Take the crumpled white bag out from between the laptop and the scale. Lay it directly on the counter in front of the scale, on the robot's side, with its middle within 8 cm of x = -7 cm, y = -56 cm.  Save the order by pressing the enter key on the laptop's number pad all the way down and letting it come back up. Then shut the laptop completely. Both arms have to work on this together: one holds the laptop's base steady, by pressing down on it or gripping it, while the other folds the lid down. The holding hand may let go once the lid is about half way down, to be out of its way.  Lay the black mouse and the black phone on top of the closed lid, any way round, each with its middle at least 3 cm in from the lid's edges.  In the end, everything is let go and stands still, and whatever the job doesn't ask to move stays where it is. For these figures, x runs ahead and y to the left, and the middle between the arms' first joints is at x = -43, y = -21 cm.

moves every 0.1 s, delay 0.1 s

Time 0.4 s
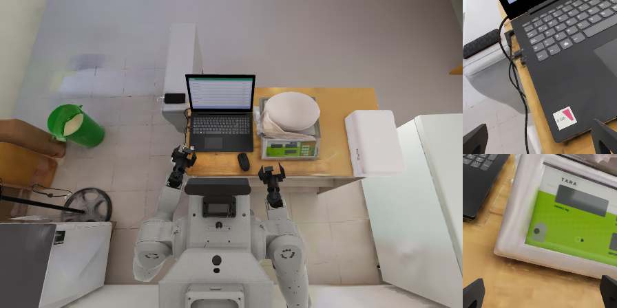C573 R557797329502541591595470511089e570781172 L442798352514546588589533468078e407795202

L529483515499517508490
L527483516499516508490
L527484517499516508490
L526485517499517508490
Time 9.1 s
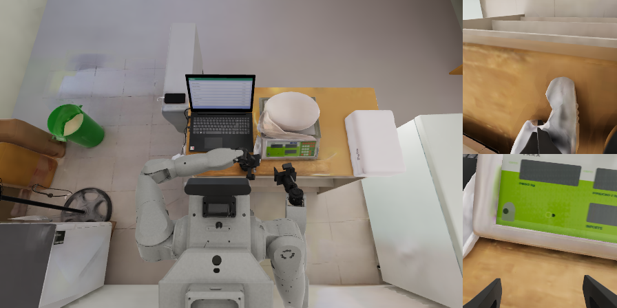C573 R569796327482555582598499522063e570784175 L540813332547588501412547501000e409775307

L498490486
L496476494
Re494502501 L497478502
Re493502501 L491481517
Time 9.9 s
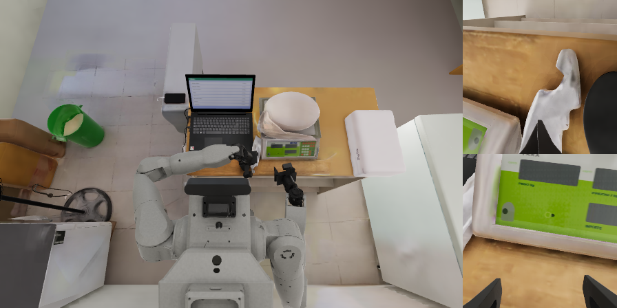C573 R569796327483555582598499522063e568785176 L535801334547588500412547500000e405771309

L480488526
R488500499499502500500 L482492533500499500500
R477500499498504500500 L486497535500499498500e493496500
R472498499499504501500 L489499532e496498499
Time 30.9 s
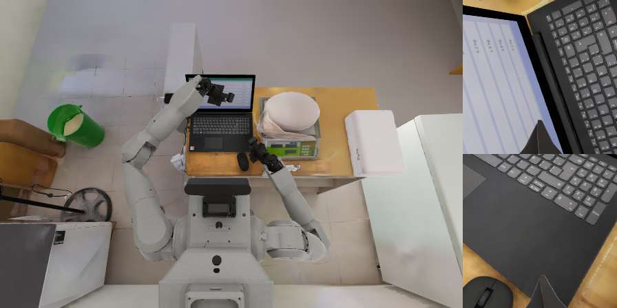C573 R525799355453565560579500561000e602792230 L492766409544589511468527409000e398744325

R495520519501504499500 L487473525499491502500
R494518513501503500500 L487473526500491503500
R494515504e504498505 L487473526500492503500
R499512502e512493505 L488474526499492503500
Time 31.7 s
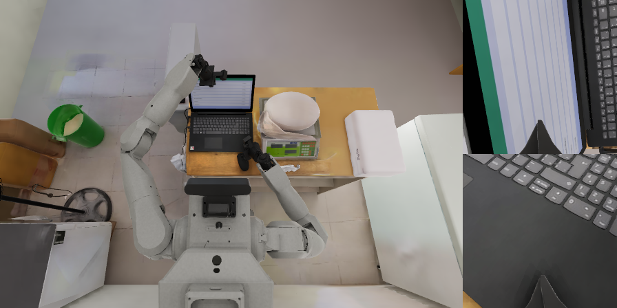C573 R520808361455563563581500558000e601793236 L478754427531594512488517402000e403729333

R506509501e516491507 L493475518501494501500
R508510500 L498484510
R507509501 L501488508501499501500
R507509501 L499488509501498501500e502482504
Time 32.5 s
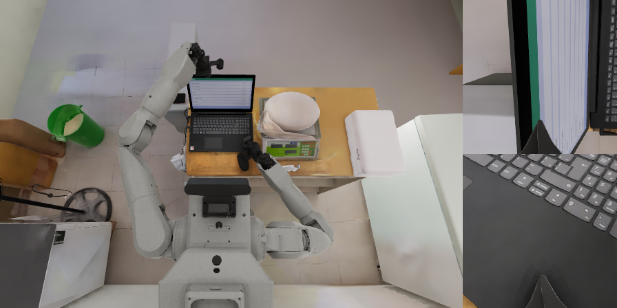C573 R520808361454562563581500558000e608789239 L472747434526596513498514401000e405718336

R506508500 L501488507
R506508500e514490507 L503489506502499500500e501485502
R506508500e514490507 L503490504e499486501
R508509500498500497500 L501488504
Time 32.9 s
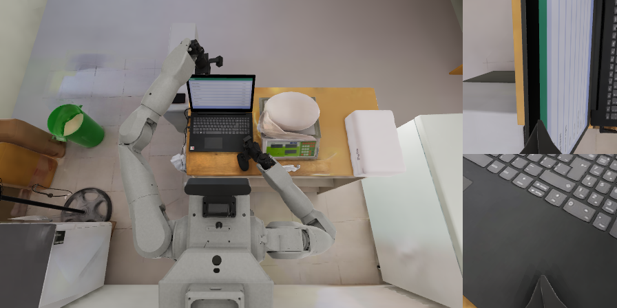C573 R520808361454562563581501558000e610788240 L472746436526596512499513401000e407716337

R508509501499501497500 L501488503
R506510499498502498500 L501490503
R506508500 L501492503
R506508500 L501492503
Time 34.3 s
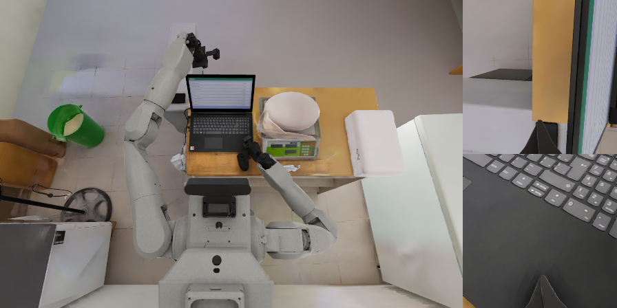C573 R520808361455562564582501558000e612786242 L469746446526595515502515401000e414713340

R507507500 L508529508
R506508500 L504533503
R506508500e514488508 L503539499
R506508500e516486510 L502540498
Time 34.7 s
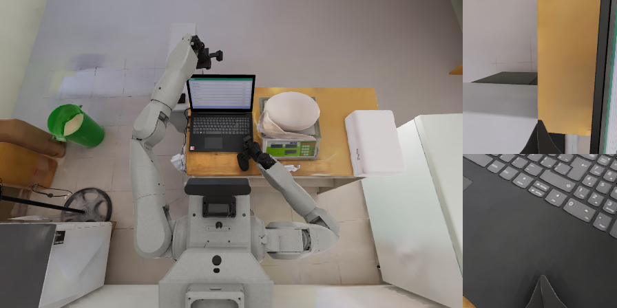C573 R520808361455562564582500558000e614784243 L471754450526595516501516401000e420715340

R507508499 L502525490
R507508500 L504509482
R506508500 L503496474
R506508500e512489507 L496491472
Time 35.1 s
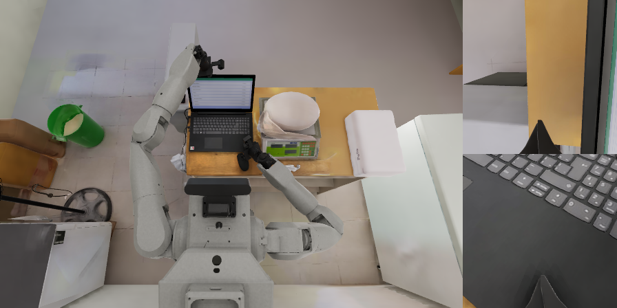C573 R520808361454563563581500558000e617782246 L473763446525595516500516401000e416721339

R506508500e514486509 L495492465
R507508499 L497497461500501500500
R507507499 L498502465
R506508499 L498506463500501500500
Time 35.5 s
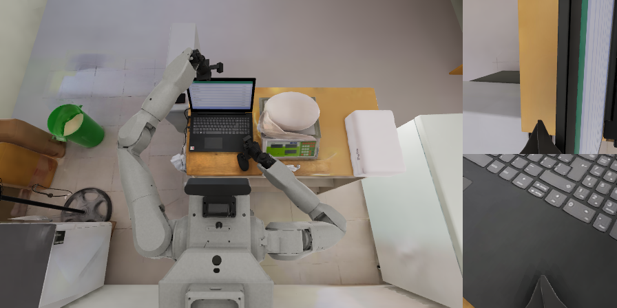C573 R520808362454563563581500558000e620779248 L472755435526595520500521402000e402722334

R506508499e510490506 L498509460501500500500
R506508499e512488507 L499511460
R507508499 L499513460498501500500
R506508499 L498514458499500501500
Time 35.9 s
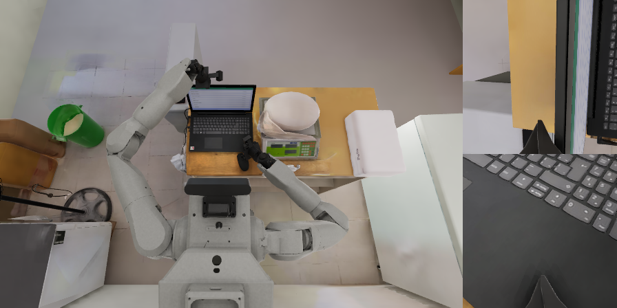C573 R520808362454562563581500558000e621777250 L472753424526593526501527404000e390724328

R506508499 L499516455499502501500
R506508499e509491505 L499518456499502501500
R506508499e510489506 L500519457500501500500
R507508499 L499519458500500500500
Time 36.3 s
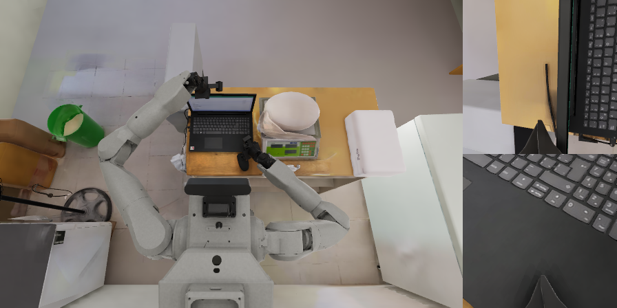C573 R520808362455562564581500558000e622776251 L472753410526592530500531405000e381727322

R507507499 L499521459500501500500
R506508499 L500521459500501501500
R506508499 L499519461500501501500
R506508499e508491505 L499519462
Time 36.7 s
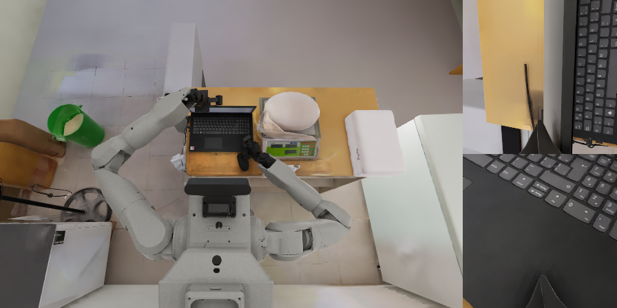C573 R520808362454563563581500558000e623775252 L472758396526591534500535406000e374731315

R506508499e509490506 L500519462
R507508499 L500516469e491516484
R507508499 L500520472e494524483
R506508498 L500526472
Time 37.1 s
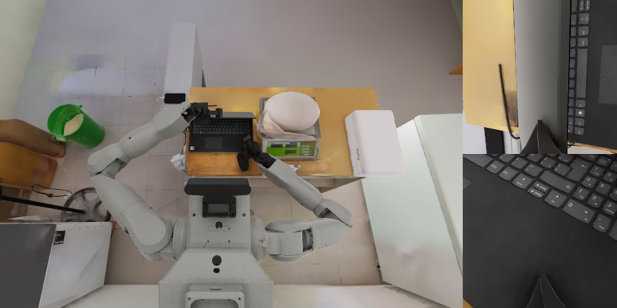C573 R520808362455563563581500558000e625773253 L472763384526591534500535406000e369736308

R506508498 L501527473
R509496492 L501534470497500500500e512557472
R512485486499503499500e516483495 L503538469e511556468
R511485485499503499500 L506535470e510547472
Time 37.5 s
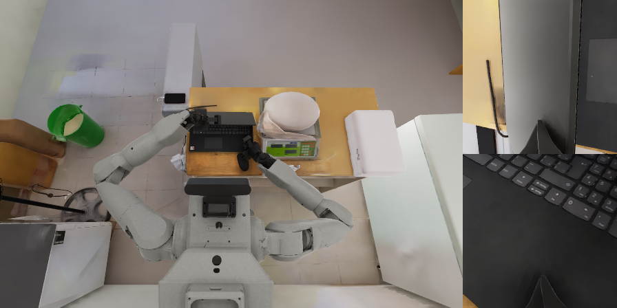C573 R521807360456564563582500557000e626773252 L470769378525590535500536407000e370748301

R510482481501505501500 L506541467497501499500e507542469
R512480475501508502500 L505546467497501499500e504538468
R505486470500505503500 L504540473497501500500e503529473
R513492473499504502500 L504539477e504526475
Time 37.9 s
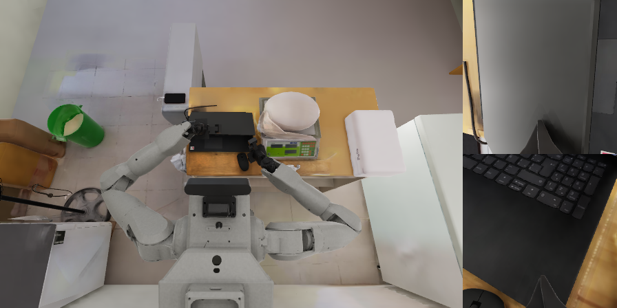C573 R528800354463563568587498549000e631767247 L471780370525591534501535406000e372761293

R525492478500506501500 L504537481
R524493482500505500500 L504527486
R521496479499504501500 L503529488
R526495480500506502500 L503532491e510524477
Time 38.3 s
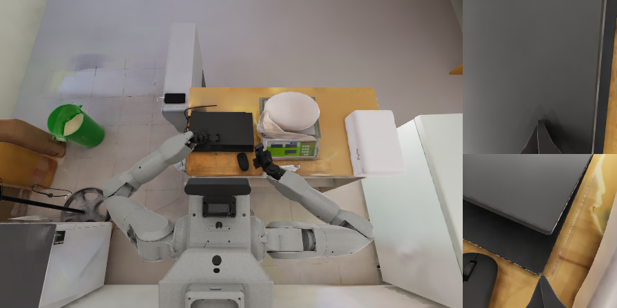C573 R537798348468563571590497543000e639757240 L471793363525591532501533406000e373768284

R522496480500505501500 L502528492e512525478
R525498479499505500500 L505527490
R526495481500506501500 L506521491
R523495481500505501500 L503512496
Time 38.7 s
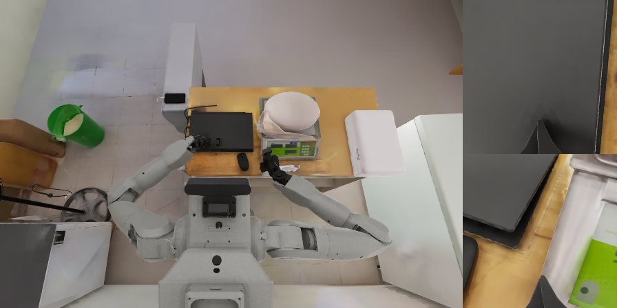C573 R547796342473561575594498535000e646742237 L471802361525591533500534406000e375775278

R521499481498504500500 L503507499e510514490
R517498484498504501500 L503506499e512516489
R513496487499503501500 L506509496
R510497489499502500500 L507511491497501499500
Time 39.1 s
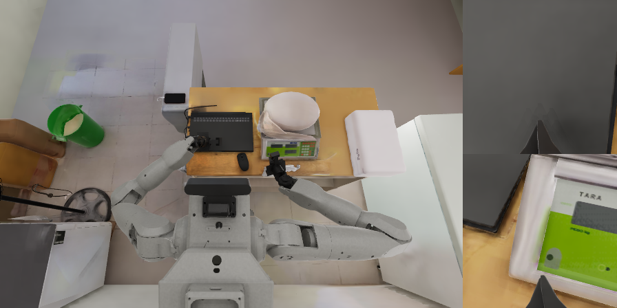C573 R555794337478561576596499529000e652724238 L471803363524591535501536407000e378778275

R508498491499502500500 L503506497
R506498493 L502504498e511513490
R505498493500502501500 L502503498e514516488
R503498494 L506505496
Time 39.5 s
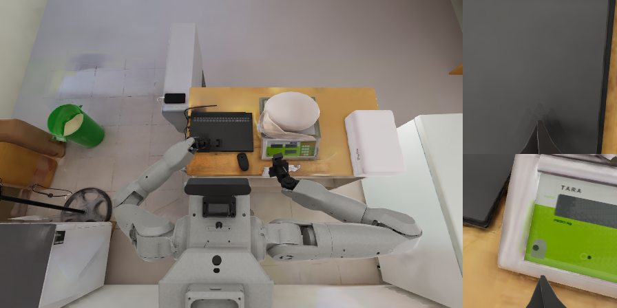C573 R559793336479560577596498527000e654714242 L470805362524591534501535406000e380781273

R501499495 L507509493
R499498496 L503508498
R498498496 L502509498e512513489
R498499496 L503505498e512512490
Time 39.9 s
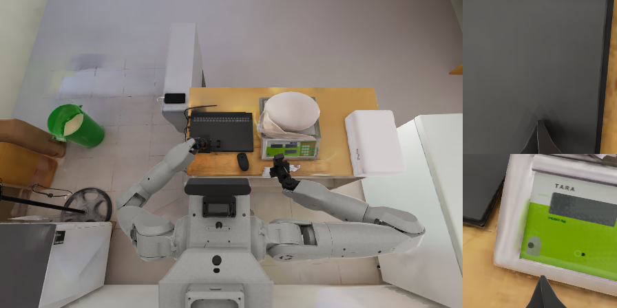C573 R560793335480560578596497527000e654711243 L471807362525591533500534406000e382783271

R498499497 L506506495
R499498499 L506505494
L504504495
L504504495
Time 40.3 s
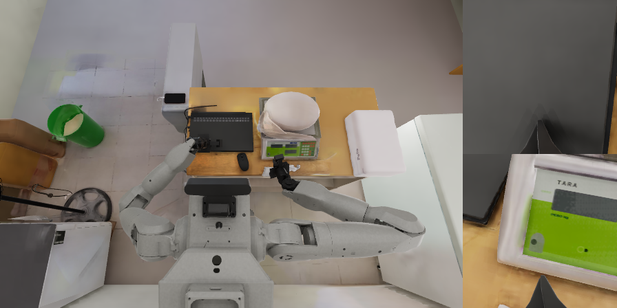C573 R560793334480560577596498527000e654710243 L471807363524591535501535407000e384786269

L504504495
L504504495
L504504496
L510491490499508503540
L517479485500515507540
L524478478499518509540
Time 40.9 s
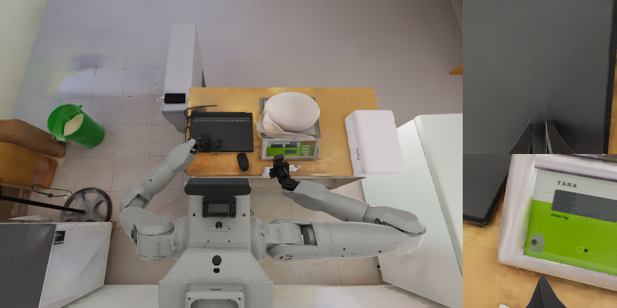C573 R560793334480560577596499526000e654710243 L473806360524592532494535406020e385785272

L524475486503516510540
L524480492505514509540
L529484493504514507529
L525489495503510505513
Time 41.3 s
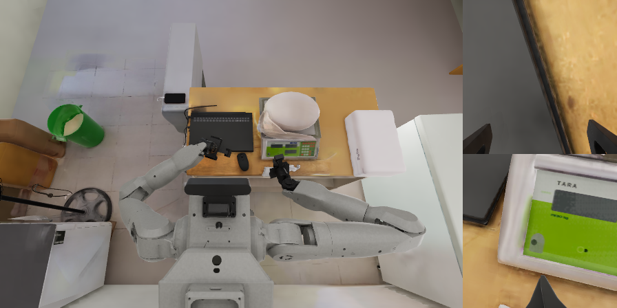C573 R560793334480560577596499526000e654710243 L483801352518595526468531410079e386780282

L526493492502511506500
L527494492503514507500
L527493492503517508500e512482535
L526491495503517508500e510476539
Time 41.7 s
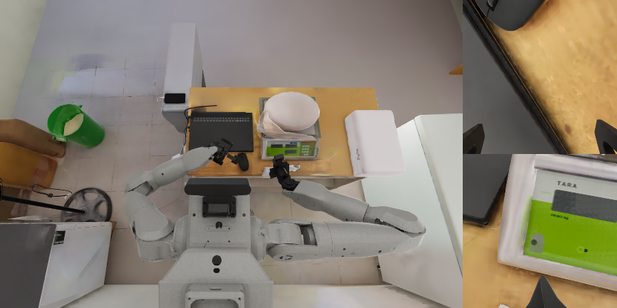C573 R560793334480560577596499526000e654710243 L494800345514596524449527419087e392779291

L521491497502517509500e510473540
L521491498502518509500
L524490498502518508500
L526492495501517507500e519475535
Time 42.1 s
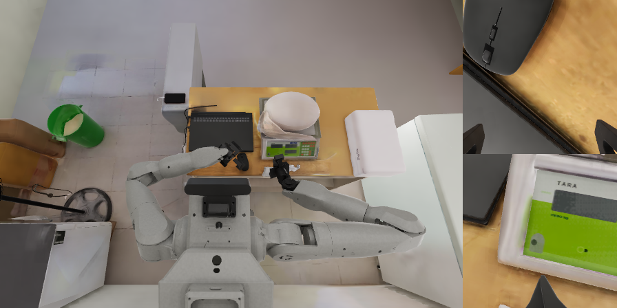C573 R560793334480560577596499526000e654710243 L502799343507597522427520434087e396771304

L525496491500517507500e518470537
L522494494500518508500e519468537
L516489505502511504500e513472529
L516489503502509503500
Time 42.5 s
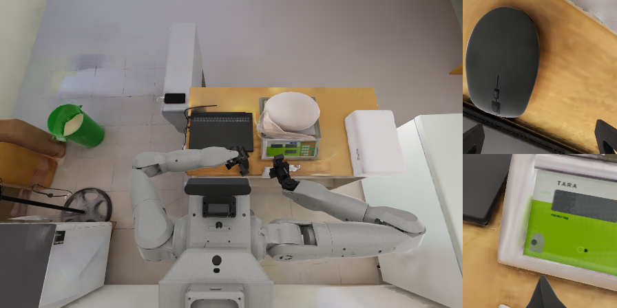C573 R560793334480560577596499526000e654710243 L509801337501598517413509452087e403764315

L514493500501510504500
L514498494499511505500e515476522
L512497497500507502500e509471522
L509492503502506502500e507469522
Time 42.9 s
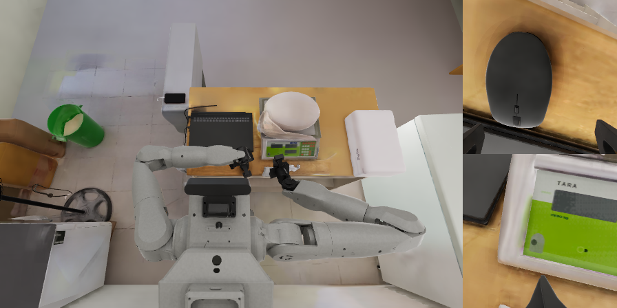C573 R560793334480560577596499526000e654710243 L514801334497599515407503464087e408757321

L508489508503504501500
L508493503501505501500
L509497497499506502500e510479514
L509499497500506502500e511475516
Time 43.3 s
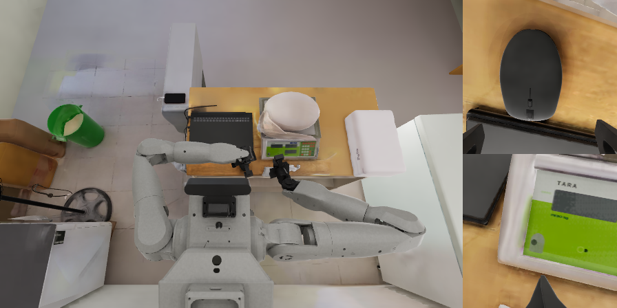C573 R560793334480560577596499526000e654710243 L517799335496599516404501470087e411749327

L509494503502506502500
L509489507503503500500
L504495503
L502498502e501492504
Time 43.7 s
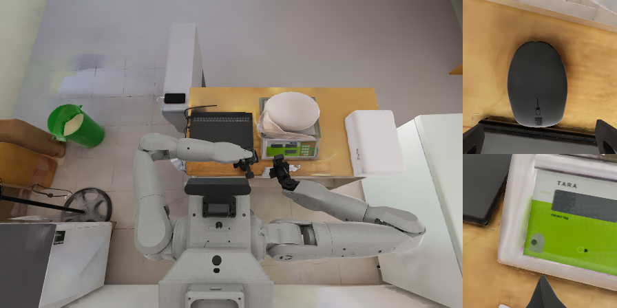C573 R560793334480560577596499526000e654710243 L519798334495599516403499476087e414744331

Le500492503
L501497502
L502496503
hold
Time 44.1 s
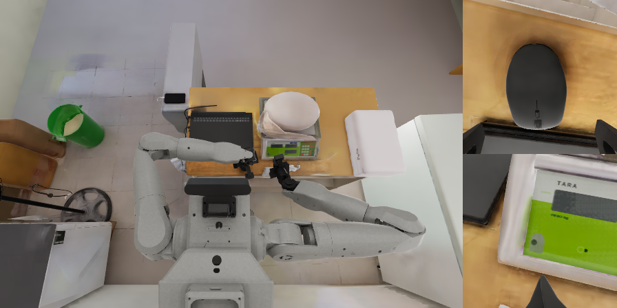C573 R560793334480560577596499526000e654710243 L519799334494599516403498477087e414743331

hold
hold
hold
hold
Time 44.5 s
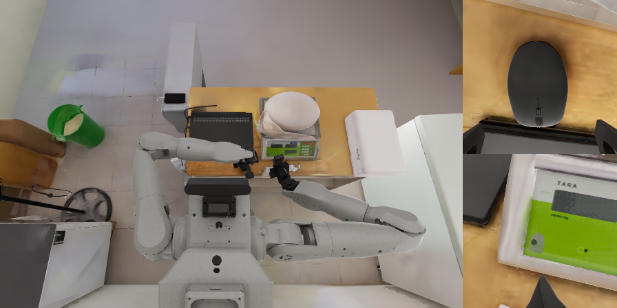C573 R560793334480560577596499526000e654710243 L519798335495598516403499477087e415742332

L500509503500499500500
L501519506500498500500
L500523504
L499522500
L499521498
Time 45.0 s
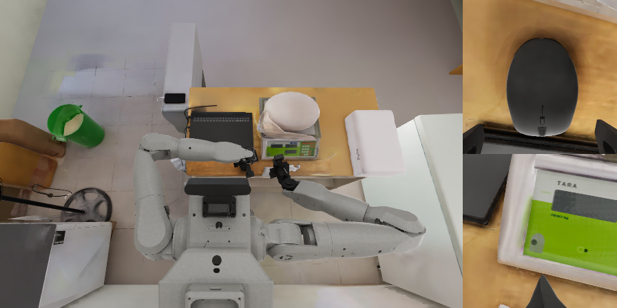C573 R560793334480560577596499526000e654710243 L519804337494598517403499475087e415744331

L500520499
L500514498
L500509499
L500505500
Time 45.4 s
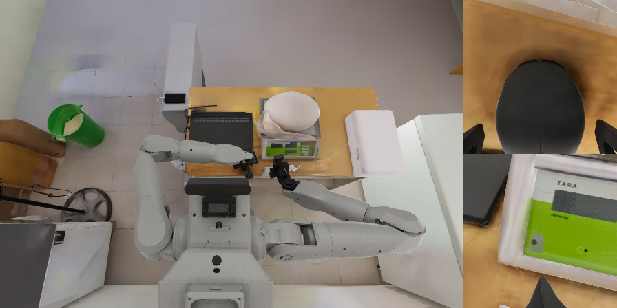C573 R560793334480560577596499526000e654710243 L519810336494598516403498474087e415747330

L500505499
L500504499499500500494e499508496
L500503499499500500494e499507496
L499503499499500500489
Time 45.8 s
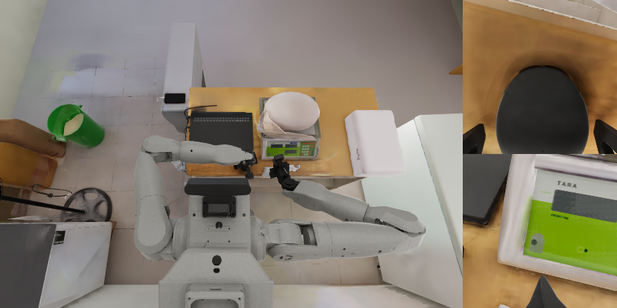C573 R560793334480560577596499526000e654710243 L520812336495599516403499474083e415748329

L498501500500500500489
L499501501500500500489
L499501501500500500489
L499500500500500500489
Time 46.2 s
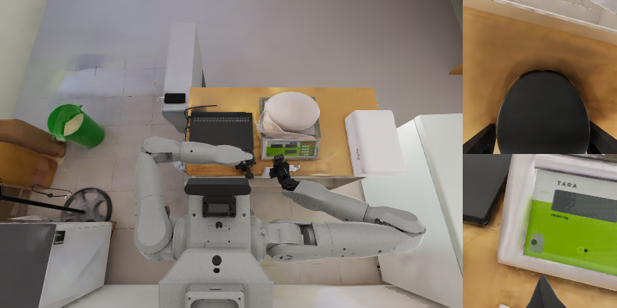C573 R560793334480560577596499526000e654710243 L520812336495599516403499475066e415749329

L499500500500500500489
L500500500500500500489
L500500500500500500494
L500500500500500500494
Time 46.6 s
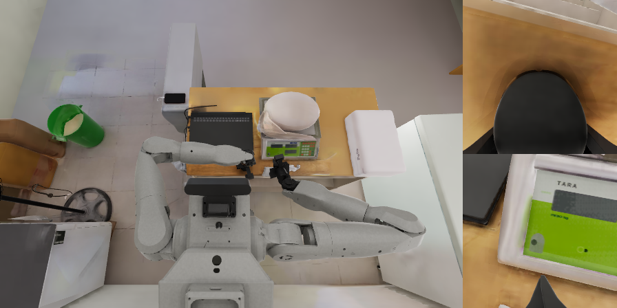C573 R560793334480560577596499526000e654710243 L520812336495599516403499475058e415749329

L500488502500500500494
L500475505500500500505
L501467508
L500465509
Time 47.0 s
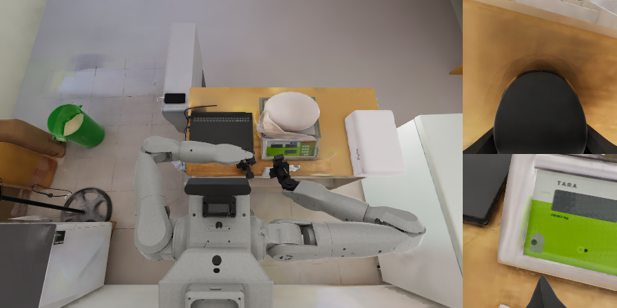C573 R560793334480560577596499526000e654710243 L520807336494599515403499475058e415748329

L499479507
L498493503e499490504
L498500500
L498501500
